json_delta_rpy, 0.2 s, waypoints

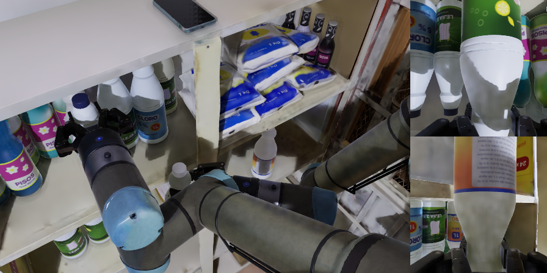R 427 253 67, 72 69 -7, -69 72 0, 43. L 571 370 222, 98 -7 -18, 7 100 0, 48. Camera 20 443 712, 57 -36 -74, -54 -84 0

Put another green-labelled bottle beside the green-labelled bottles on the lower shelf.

{"right": {"position": {"x": 0.8, "y": -10.9, "z": -9.1}, "rotation": {"roll": 0.3, "pitch": 0.4, "yaw": -1.8}, "grip": 0.05}, "left": {"position": {"x": -16.4, "y": -0.6, "z": -1.0}, "rotation": {"roll": 0.0, "pitch": 0.2, "yaw": 0.1}, "grip": 0.11}}
